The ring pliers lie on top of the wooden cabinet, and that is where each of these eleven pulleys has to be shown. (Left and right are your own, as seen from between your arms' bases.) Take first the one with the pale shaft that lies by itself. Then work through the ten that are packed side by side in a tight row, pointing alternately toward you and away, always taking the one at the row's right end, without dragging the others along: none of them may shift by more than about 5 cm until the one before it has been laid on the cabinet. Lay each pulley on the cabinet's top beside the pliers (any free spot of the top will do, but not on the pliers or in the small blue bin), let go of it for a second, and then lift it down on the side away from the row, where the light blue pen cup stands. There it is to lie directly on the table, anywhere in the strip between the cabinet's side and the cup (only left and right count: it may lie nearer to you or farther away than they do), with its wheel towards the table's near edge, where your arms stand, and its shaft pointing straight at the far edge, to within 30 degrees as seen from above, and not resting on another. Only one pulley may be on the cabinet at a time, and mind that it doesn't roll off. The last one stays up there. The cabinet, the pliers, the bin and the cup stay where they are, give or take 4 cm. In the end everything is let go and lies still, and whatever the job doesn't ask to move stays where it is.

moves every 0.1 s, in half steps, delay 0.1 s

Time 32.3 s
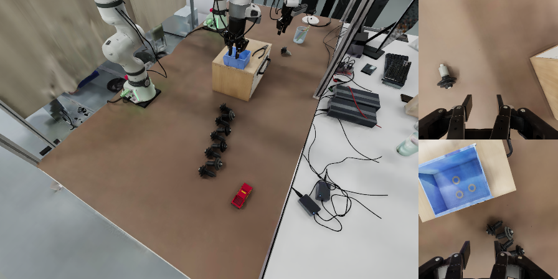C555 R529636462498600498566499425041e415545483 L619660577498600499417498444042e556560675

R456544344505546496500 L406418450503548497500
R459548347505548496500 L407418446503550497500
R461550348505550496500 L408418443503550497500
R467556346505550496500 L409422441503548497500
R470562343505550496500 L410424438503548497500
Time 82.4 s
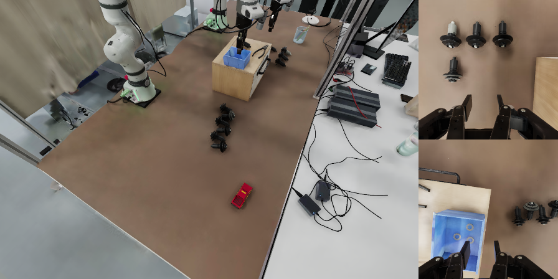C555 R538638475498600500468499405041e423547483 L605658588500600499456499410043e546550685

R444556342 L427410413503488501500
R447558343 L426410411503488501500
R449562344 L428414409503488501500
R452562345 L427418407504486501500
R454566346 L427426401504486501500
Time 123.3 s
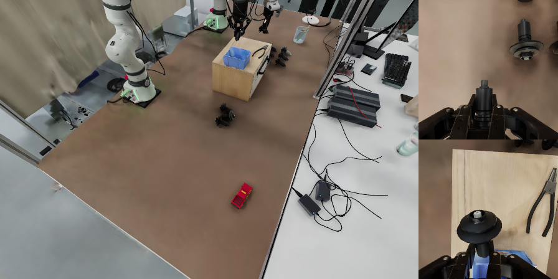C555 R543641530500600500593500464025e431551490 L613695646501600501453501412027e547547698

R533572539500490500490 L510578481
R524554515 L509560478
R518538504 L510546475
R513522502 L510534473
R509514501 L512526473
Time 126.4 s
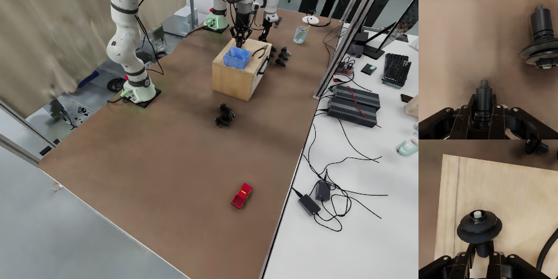C555 R547656535500600500595500469025e441557490 L615710643500600500452500412027e558554687

R497504497
R497504497
R497504497500500500522 L499500503500500500522
R497504497500500500522 L498500501500500500522
R497504497500500500522 L500500500500500500522
R497500497500500500515 L498502501500500500514
R499492498500500500506 L499502503500500500505
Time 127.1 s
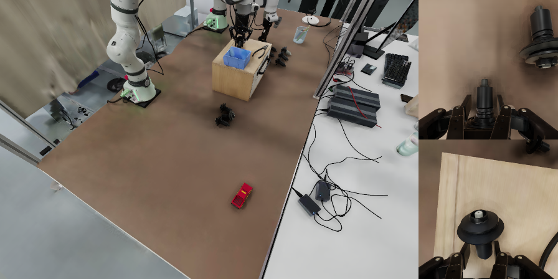C555 R547658535500600500595500469047e441557490 L615710644500600500452500412049e557553688

R500490500 L499504503
R500490500
R500490500
R500490500
R500492500
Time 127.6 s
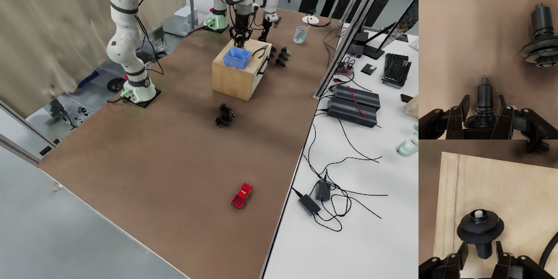C555 R547657535500600500595500468047e441556490 L614710644500600500452500412049e557553688

R498496501
R497498499
R497480499501500502494 L502480499500500500494
R497460499501500502494 L502458499500500500494
R497432497 L498418494500502500495
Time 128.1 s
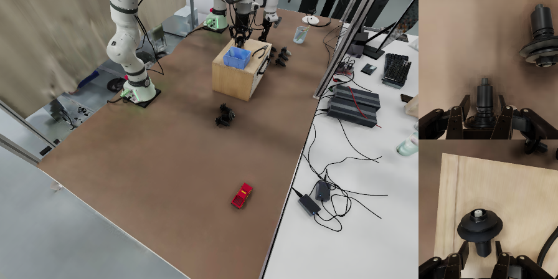C555 R547655535501600500595499468041e439556490 L615709644500600500452500412043e555552690

R495410498 L493384492
R486400473503508503500 L475356466500514500500
R478398449503516503500 L459342443502524499500
R466412404503528503500 L440344415502536499500
R459428370503536503500 L431354399503542497500
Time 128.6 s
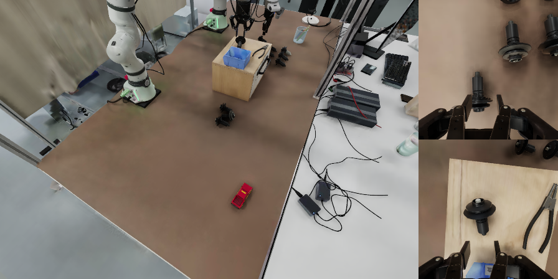C555 R546638528501600498592498462041e433552490 L610686636499600499445498417043e544546698

R451456348505546502500 L427368390503546497500
R443482338505552502500 L428378387503550497500
R436512338503558503500 L431388382506554498500
R433530341503562503500 L434392379506556498500
R438550348503566501500 L435396375506558498500
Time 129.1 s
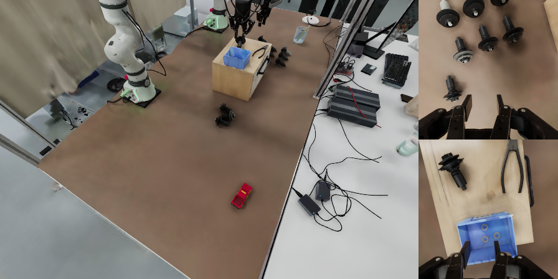C555 R539631496499600498575499434041e422547486 L594662613500600498421499439043e533543703

R444562354504568499500 L435398370504560499500
R448574359503570497500 L434402366504562499500
R451582362503572497500 L434406362506562500500
R453590366503570497500 L434414356506560500500
R457594371503570497500 L434422349506560500500
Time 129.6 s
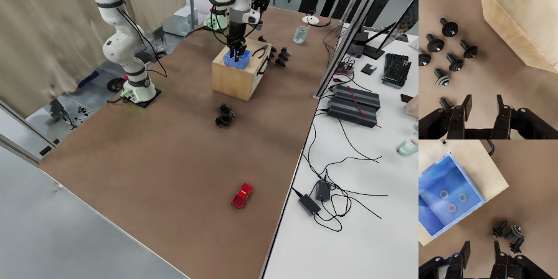C555 R531643465499600498539499408041e417545483 L578641590500600498403499474043e532544698

R459600377503568497500 L434430343506558498500
R464606379503566497500 L435438340506556498500
R470616384503562497500 L433450335508554497500
R475626386504560499500 L434462330508550497500
R479636393504554499500 L434490326506544498500
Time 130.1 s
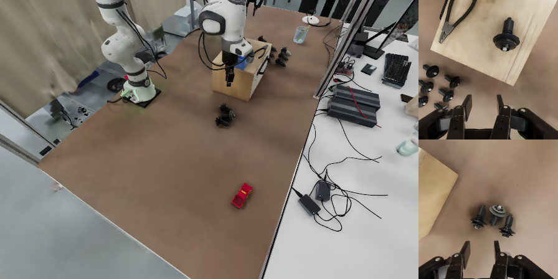C555 R523661440500600499498499400041e420547477 L560627564499600498401499511043e535550683

R483644398502548499500 L434514324506540498500
R488640419502538499500 L447550343506530498500
R493634439502528499500 L458574364505522496500
R501610466500516500500 L482582400505512496500
R505588483500508500500 L498578433503506497500
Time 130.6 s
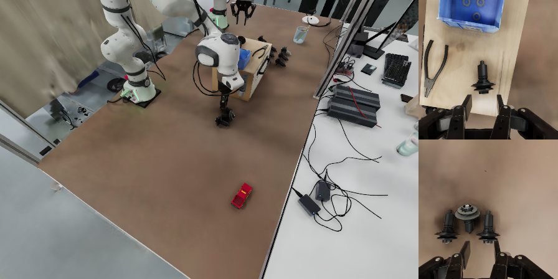C555 R519684424500600500474500403041e428552468 L546633540498600499405499531043e538562663

R506564494 L511558460
R508546497 L517542475
R505530496 L516522479500500494500
R505520496 L517514481498500494500
R505514496 L515510482498500494500
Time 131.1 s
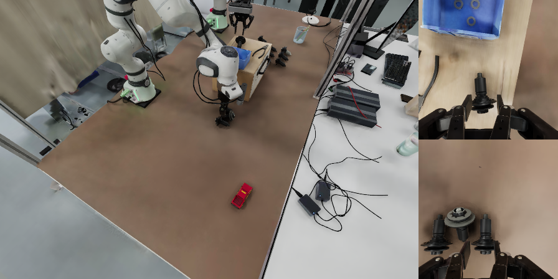C555 R519691424500600501473501404041e433555465 L545641537497600501405497532043e539569656

R505514496 L515510482498500494500
R503514497 L515512482500500494500
R503514497 L516512484500500494500
R504512499 L512512485
R504510499 L505510490
R504506501 L500504494
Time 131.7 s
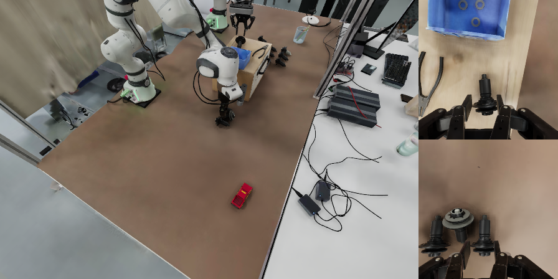C555 R519693423499600500473500404041e433555464 L547642535499600501406499533043e539570655

hold
R504498501
R502496499 L501496502
L501498504
L500500506
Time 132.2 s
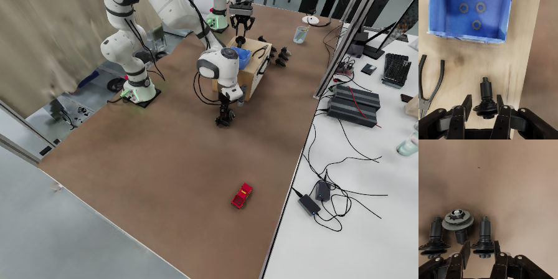C555 R520693423500600500473500404041e434556464 L547642534500600500406500533043e539571654

L500500506
L500500506
L500500506
L501500504
hold
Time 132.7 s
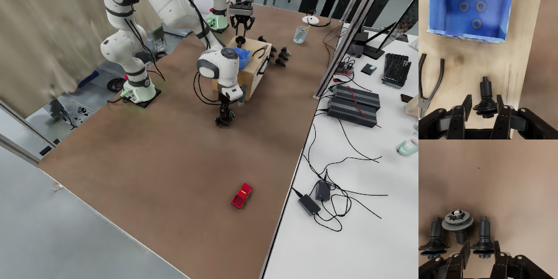C555 R520693423500600500473500404041e434556464 L547642535500600501405500532043e539571654

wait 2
R502516499499502498500 L504514505497490499500
R506532498 L505528509496480499500
R506554498 L505550509496482499500
R506570498 L503564509496486499500
R506572498 L501564510496492501500
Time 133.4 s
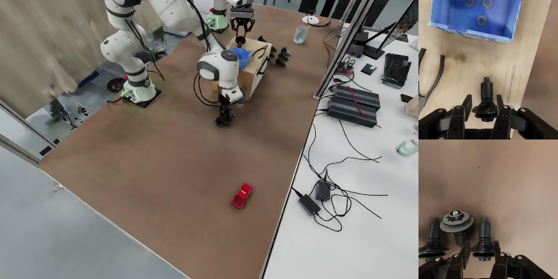C555 R520698423500600500473500404041e436558462 L548648535500600501403500525043e539571654

R505568496 L499558509
R506554494 L500546506
R508542493 L499536504
R507530491 L501528502
R507522489 L501524502
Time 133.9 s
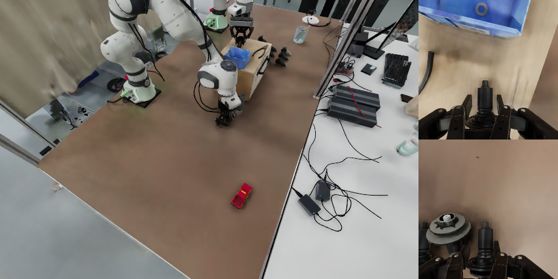C555 R520708424500600501473501404041e440562459 L548656536500600501403500523043e540571655

R507518489 L500520500
R507516489 L502518499
R501514491 L501514502
R497512492498502501500 L502510506498500501500
R497508492 L502508506
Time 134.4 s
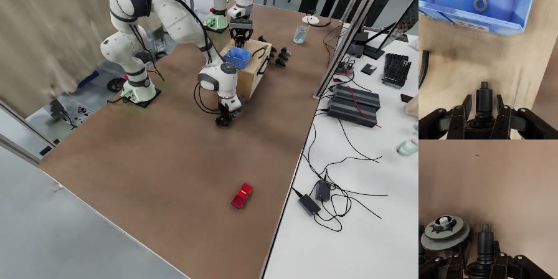C555 R520710424500600501473501404041e442563459 L548659537500600501403500523043e540571655

R499506492 L501506504
R499504492497502499460 L501504504498500501460
R499504492497502499460 L501504504498500501460
R500504494497500499462 L501504504498500501460
R501504497498500501471 L501502502498500501470
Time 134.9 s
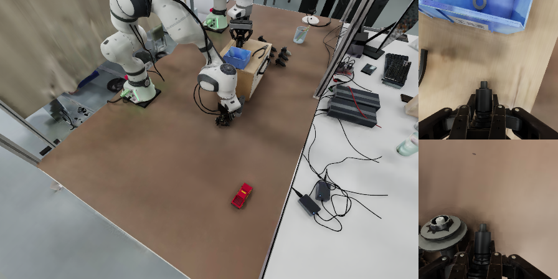C555 R519710423500600501472501404026e442563458 L548659537500600502403500523027e540571655

R502504499498500501473 L501502502498500501474
R502504499498500501473 L501502502498500501474
R502504499500500500473 L501502502498500501474
R502504499
R502504499
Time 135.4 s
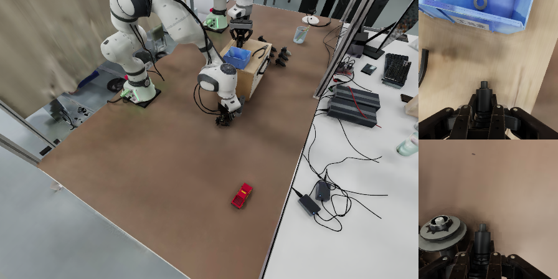C555 R519710423500600500472500404026e442563459 L548659537500600500403500523027e540570655

R502504499
R502504499
R502482499 L496488501
R502460499 L496472501
R503410501 L503450509501498502490
R499364504 L506428517501496502490
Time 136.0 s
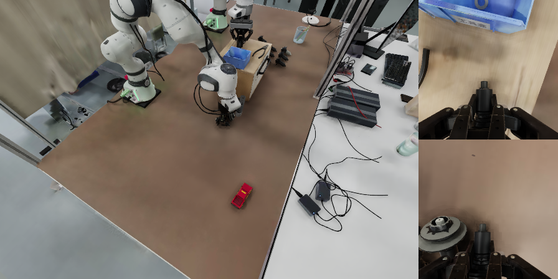C555 R520709423500600500472500404026e440561460 L548659537501600500403501523027e540569657

R500322523 L521412541501488502490
R501298546 L529406564501482502490
R505300581 L547424598503472501490
R510310607 L560444623503464503490
R516328628 L570476643503456503490
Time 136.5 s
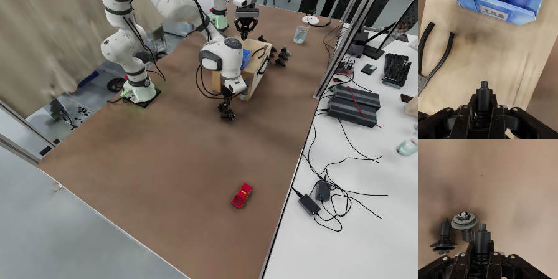C555 R523678427500600498472498404026e429552469 L557647547501600500401501511027e540561665

R520344639504502501490 L574500650501450502490
R523358649 L574520650498446501490
R526366652506504500490 L571532647497442499490
R530378657506504500490 L569540641496440499490
R533384660506502500490 L567544635496438499490
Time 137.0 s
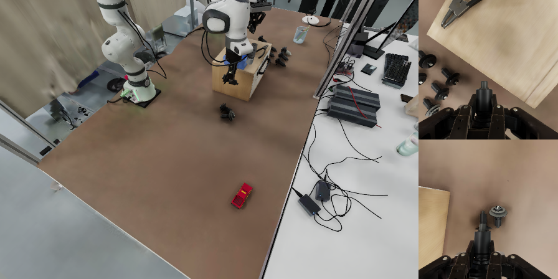C555 R530652452500600497471497404026e420546479 L574654574500600503403501477027e540551682

R537394665506502500490 L564548628494436500490
R540402668507502502490 L565550623494436500490
R542416674507502502490 L564554615494436500490
R545426677507502502490 L565556611494438500490
R552448679508502504490 L564562605495440498490
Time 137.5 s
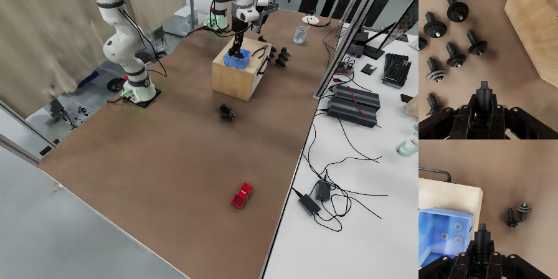C555 R538635483502600497469498405026e420546485 L588668600500600503420501440027e539546692

R557464679506502504490 L564566598495444498490
R563488677504500505490 L564574592495448498490
R566506674504500505490 L564580586495452498490
R566534670504500505490 L558590569495460498490
R564554664504500505490 L554602551496466499490
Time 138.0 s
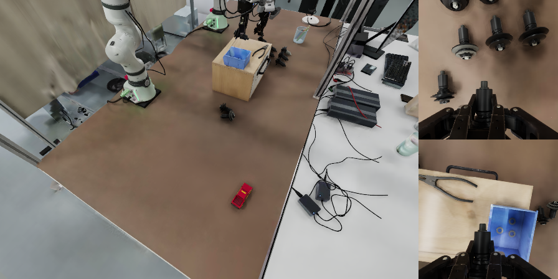C555 R549633516503600499468500405026e431551489 L600686623499600502444501417027e543547694

R554572634502500506490 L540600522497478499490
R547582609504500505490 L531594498497488499490
R535578568 L522576479497494499490
R525570540 L519560470
R516550520 L521544469
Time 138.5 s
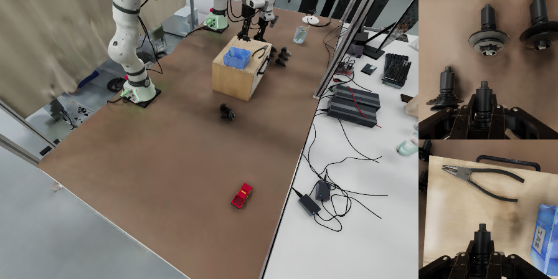C555 R555650535500600499468499405026e444559492 L602704630499600502452501412027e551551688

R508536512 L523532469
R503520509 L524522466
R499514509 L526516465
R496508508 L526510465
R496508506 L526508465
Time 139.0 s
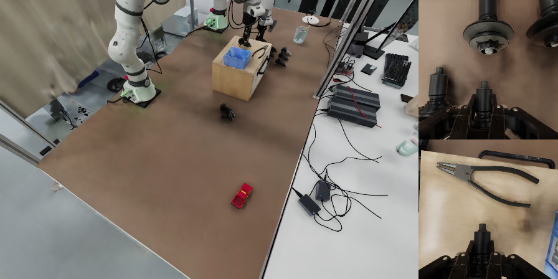C555 R557656535500600500467500406026e448562492 L602710630499600501452501412027e554554684

R494504506 L527504467
R491500505 L527500467
R491496505 L527496467
R491494505 L527496467
R491494505 L525494468
